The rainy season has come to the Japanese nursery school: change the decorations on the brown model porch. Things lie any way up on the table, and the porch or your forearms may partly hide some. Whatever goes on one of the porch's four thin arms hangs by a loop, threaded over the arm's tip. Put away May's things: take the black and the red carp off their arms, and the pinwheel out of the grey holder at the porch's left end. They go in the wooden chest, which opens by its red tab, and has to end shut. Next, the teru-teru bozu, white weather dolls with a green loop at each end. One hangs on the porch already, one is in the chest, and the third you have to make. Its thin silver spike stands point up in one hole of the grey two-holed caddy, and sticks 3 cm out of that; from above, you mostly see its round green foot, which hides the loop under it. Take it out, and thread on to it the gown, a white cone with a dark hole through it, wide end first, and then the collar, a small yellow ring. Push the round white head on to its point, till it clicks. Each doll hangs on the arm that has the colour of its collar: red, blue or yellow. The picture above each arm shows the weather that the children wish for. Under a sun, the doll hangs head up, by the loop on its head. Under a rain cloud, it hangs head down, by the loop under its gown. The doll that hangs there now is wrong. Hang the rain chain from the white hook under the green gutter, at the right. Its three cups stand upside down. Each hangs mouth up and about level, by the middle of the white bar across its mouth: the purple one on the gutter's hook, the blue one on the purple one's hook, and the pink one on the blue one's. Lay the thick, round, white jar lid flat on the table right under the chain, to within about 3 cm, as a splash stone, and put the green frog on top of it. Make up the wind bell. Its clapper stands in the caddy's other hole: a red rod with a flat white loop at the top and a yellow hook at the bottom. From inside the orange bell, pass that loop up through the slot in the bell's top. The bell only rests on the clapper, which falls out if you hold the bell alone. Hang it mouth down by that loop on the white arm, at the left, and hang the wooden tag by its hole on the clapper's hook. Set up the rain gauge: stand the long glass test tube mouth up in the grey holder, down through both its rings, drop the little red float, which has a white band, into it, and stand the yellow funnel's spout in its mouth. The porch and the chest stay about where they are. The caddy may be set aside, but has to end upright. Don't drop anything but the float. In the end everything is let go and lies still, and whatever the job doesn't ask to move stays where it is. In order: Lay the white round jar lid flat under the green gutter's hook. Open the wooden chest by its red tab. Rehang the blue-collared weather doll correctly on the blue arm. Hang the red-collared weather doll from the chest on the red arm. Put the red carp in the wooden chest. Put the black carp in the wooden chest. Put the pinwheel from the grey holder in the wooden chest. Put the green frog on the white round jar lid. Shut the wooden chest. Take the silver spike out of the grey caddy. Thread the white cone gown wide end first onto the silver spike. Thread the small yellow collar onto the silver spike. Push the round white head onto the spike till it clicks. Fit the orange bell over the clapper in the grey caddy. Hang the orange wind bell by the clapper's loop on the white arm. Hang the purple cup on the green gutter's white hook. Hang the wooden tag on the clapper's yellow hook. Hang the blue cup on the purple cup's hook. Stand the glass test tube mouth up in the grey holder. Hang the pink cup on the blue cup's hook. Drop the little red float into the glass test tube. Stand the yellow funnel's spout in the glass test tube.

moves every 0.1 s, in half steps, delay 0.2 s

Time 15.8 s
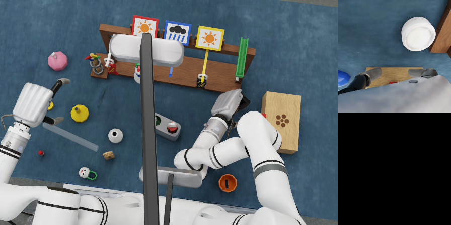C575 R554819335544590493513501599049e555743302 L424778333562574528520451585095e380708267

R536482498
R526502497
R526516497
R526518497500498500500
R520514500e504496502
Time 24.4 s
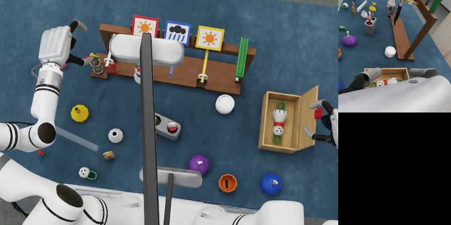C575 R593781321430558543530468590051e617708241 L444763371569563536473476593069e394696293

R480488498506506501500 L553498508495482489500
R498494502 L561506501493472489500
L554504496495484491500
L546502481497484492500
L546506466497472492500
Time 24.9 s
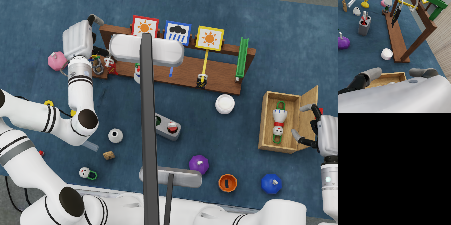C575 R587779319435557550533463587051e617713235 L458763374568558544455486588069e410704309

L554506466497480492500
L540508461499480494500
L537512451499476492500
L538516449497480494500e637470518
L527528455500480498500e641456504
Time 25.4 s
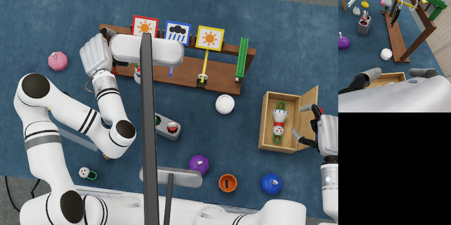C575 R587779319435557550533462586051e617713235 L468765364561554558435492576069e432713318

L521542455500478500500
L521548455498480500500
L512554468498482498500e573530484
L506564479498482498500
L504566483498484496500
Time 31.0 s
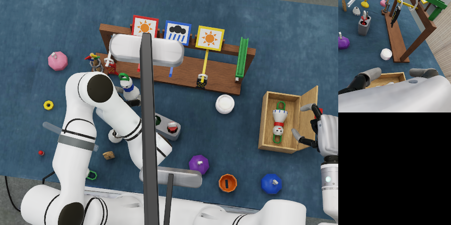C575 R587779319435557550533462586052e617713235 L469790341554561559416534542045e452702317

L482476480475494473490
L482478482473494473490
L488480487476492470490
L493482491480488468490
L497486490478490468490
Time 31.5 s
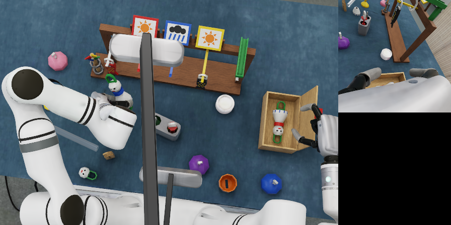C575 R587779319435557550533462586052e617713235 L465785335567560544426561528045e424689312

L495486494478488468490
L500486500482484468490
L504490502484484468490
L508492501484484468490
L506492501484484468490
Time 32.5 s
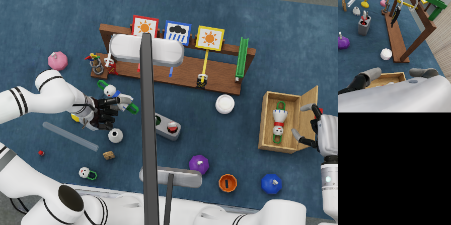C575 R587779319435557550533462586052e617713235 L468782332584529545471595492045e395693293

L517500506486482467490
L517500506488480467490
L517500508488480467490
L519500508486482467490
L519500510486480467490
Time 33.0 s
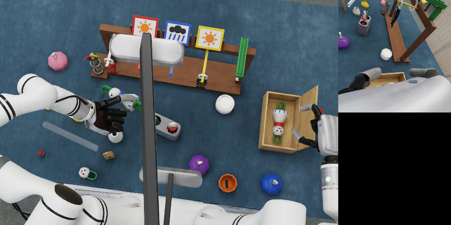C575 R587779319435557550533462586052e617713235 L473782333583510555502598479045e388706288

L519500508488480467490
L519500508488480467490
L519500508486482467490
L519498508486482467490
L519500508486480467490
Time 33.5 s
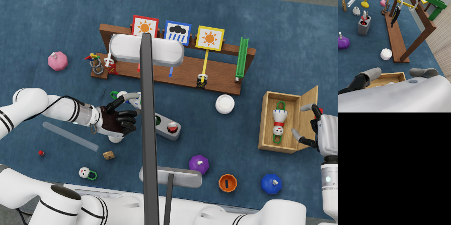C575 R587779319435557550533462586052e617713235 L478782335574494567534590471045e385722281

L519500506486482467490e508578463
L519500508488482467490
L519500506488482467490
L519500506486482467490
L519500506486482467490
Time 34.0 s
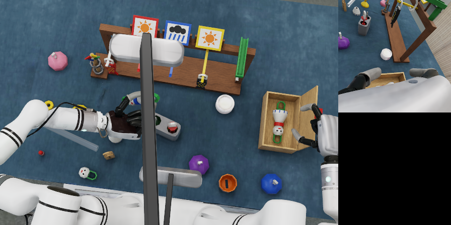C575 R587779319435557550533462586052e617713235 L483782336559482579562572470045e388741273

L519500506486482467490
L519502506486482467490
L519502506486482467490
L519502504486482467490
L519500504486482467490
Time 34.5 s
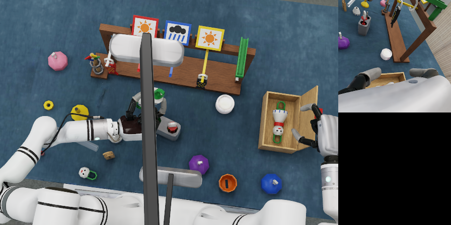C575 R587779319435557550533462586052e617713235 L488782338539477589584548475045e396756264

L519500506486484467490
L519500506488484469490
L515500504489486473490
L512500503492490479490
L510500503492490481490
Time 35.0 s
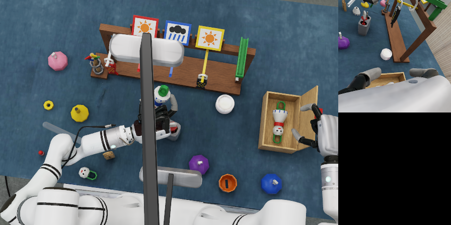C575 R587779319435557550533462586052e617713235 L493782339520479596597521484045e408767256

L510500503492490479490
L512500503492490479490
L508500501494492485490e509504505
L502500500497496494490e491496511
L502506500
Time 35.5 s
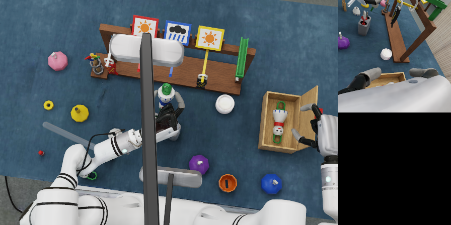C575 R587779319435557550533462586052e617713235 L496782340508481598600504492045e416771253

hold
hold
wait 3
L504496514
L507492529
L506492538
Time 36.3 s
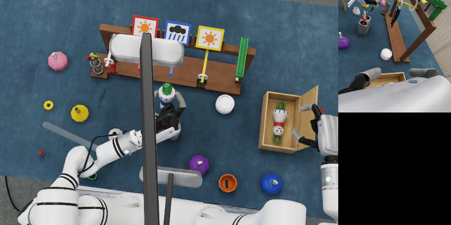C575 R587779319435557550533462586052e617713235 L496782340509483598600504492045e415771255

L508492535498500500490
L505496522e495496525
L502500518
L502506518
L502504520
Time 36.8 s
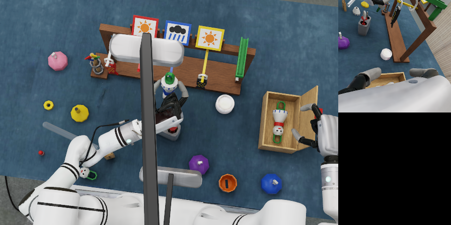C575 R587779319435557550533462586052e617713235 L498781347509484598600504491045e416771261

L504500516
L503500512
L501504510
L501508510
L501508510
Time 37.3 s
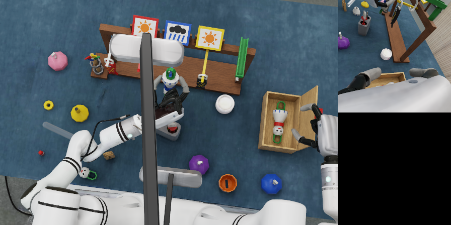C575 R587779319435557550533462586052e617713235 L498782351509484598600504492045e417771265

L501506506
hold
hold
hold
hold
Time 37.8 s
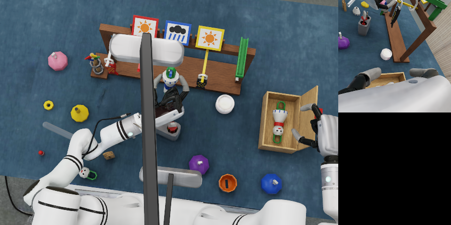C575 R587779319435557550533462586052e616713235 L498783352509484598600504492045e418771266

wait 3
L500500500500500500529
L500500500500500500529
L500500500500500500520
L500500500500500500507
hold
hold
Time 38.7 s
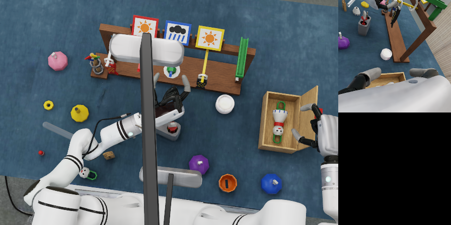C575 R587779319435557550533462586052e616713235 L498783352509484598600504492064e418771266

hold
hold
hold
hold
hold
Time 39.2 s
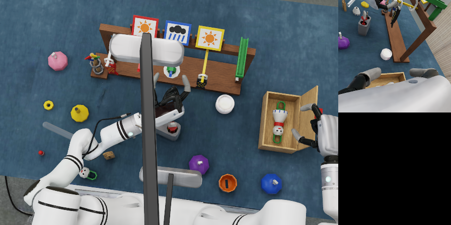C575 R587779319435557550533462586053e616713235 L498783352509484598600504492064e418771266

hold
hold
hold
hold
hold
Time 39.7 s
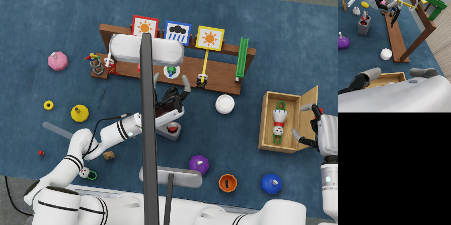C575 R587779319435557550533462586053e616713235 L498783352509484598600504492064e418771266

hold
hold
hold
hold
hold
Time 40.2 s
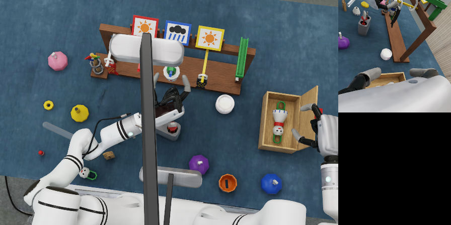C575 R587779319435557550533462586053e616713235 L498783352509484598600504492064e418771266

hold
hold
hold
hold
hold
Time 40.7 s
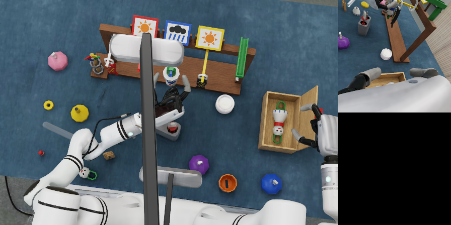C575 R587779319435557550533462586053e616713235 L498783352509484598600504492064e418771266

hold
hold
hold
hold
hold
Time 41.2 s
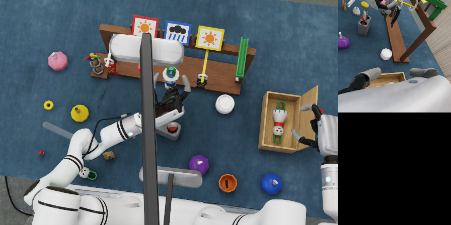C575 R587779319435557550533462586053e616713235 L498783352509484598600504492064e418771266

hold
hold
hold
hold
hold
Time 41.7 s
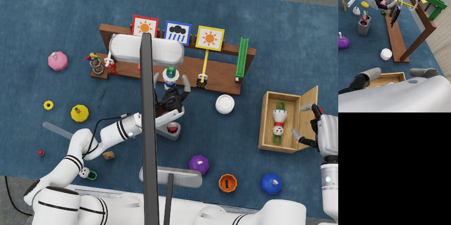C575 R587779319435557550533462586053e617714236 L498783352509484598600504492065e418771265

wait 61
R488522517491506493536 L497504474
R476544533484510484536 L496508450
R469536532487508491518 L496510450
R475542529485510492505 L486506465488504497493
R480554533480512486500 L475502473475510495493
R477540527483508494500 L476500483479508496500
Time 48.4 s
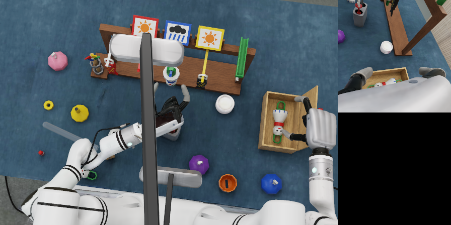C575 R584788325447571547535467588085e616721240 L497784343510487599599502490065e415770260

R484544520483510492500 L477498491479508496500
R490558519480514482500 L471498493469510495500
R489560511478516482500 L465498494467512496500
R490552501478516482500 L467496492469512495500e462470498
R498544496478516480500 L467496494469512495500e469474495
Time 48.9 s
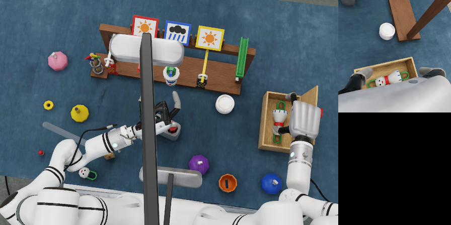C575 R581802330464586537540478589085e613734251 L490784341519513597598493482064e404764258

R498538496478516480500 L465492494471512495500
R504532496478516480500 L465494494469512495500
R507528493476516481500 L467494494467514494500
R514524484477518478500 L467494494467514494500e483478508
R515522476481518478500 L467496496469512495500e490488503
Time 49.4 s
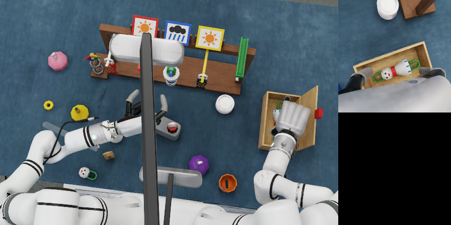C575 R582812329488597520548488587085e604747263 L482784338532541585594480474064e395755261

R519518460483518476500 L464494498471510495500
R523510451487518473500 L463496496469512495500
R512506468492512485500 L465494496469512493500
R501502490 L465494494467510492500e499498510
Re498512482 L463496494467508492500e505506506
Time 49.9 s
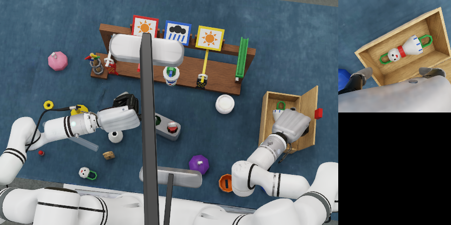C575 R587816320510599507558489581085e595755270 L473783337544562565590466472064e391749265

Re497514478 L462494498471506491500
L461494496469504490500
L459494497469502490500
L459496497467500490500e508510499
L459496497466498488500e509518495
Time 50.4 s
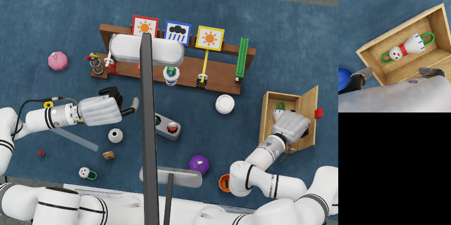C575 R587816320509599507558489580085e594757267 L464782335553574540584450481064e390748268

Re497514476 L458494499470490487500
Re497516474 L457496497470486487500
L455496497470484487500
L455498497470484487500e506516465
L456498499473478489500e510522448
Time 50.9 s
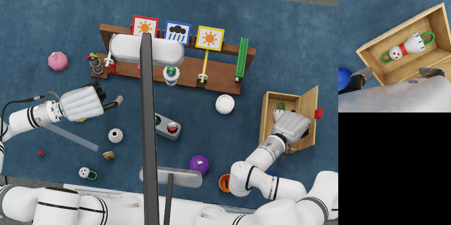C575 R587816320510599507558489580085e593759265 L454781334560577521578437505064e391749264

L458496501479472490500
Re496512480 L460496501479472490500
Re495512478 L462496500479472490500
L462496500479470490500e520514431
L462496498479470492500e528518428
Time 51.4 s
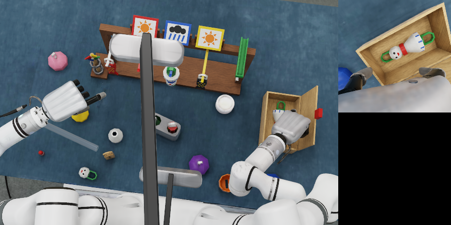C575 R587816320510599507558489581085e593759263 L443780333564575517567435536064e392751250

L460496503483468494500
L462496502483468494500
L464496500481468492500
Re496510484 L466496498481468492500e531500438
Re496510482 L468498498483470494500e534502446
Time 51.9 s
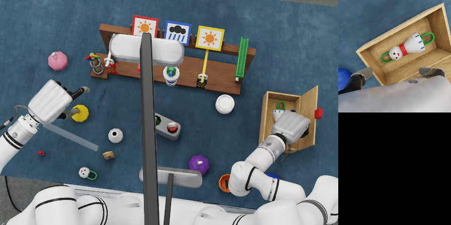C575 R587816320510599507558489581085e593760262 L434779333564574522548440564064e397752234

L470498501487474495500
L476498501489480495500
L488500499494488499500
L490500499494492499500
L490500499494490497500
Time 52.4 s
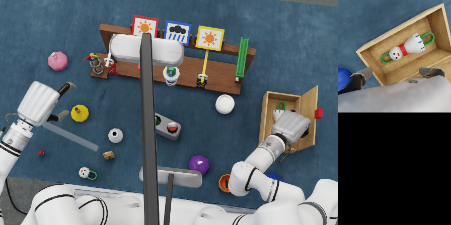C575 R587816320510599507558489581086e592761261 L428778333563573526531446578064e402751224

L486502500492488499500
L486500498492488497500
L486500498492488499500e512496483
Re497506488 L490502499494492499500e511500489
Re497506488 L494500501
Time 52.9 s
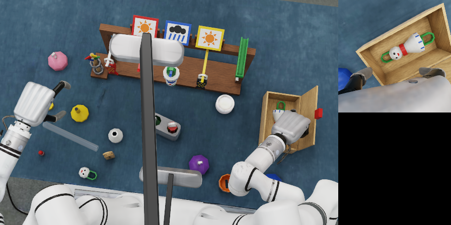C575 R587816320510599507558489581086e592761260 L425778333563573527521451584064e403749220

hold
hold
hold
R497514527
R496526551
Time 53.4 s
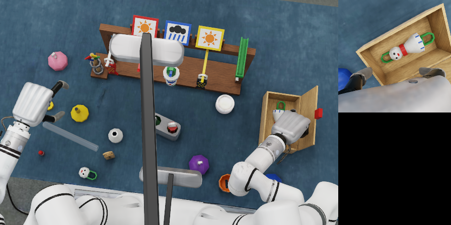C575 R587816320510599507558489581086e591762260 L424778333562573527520451585063e404749220

R492528553
R495516529
R500522514e494496521
R503530512e494496521
R503530510498498496500
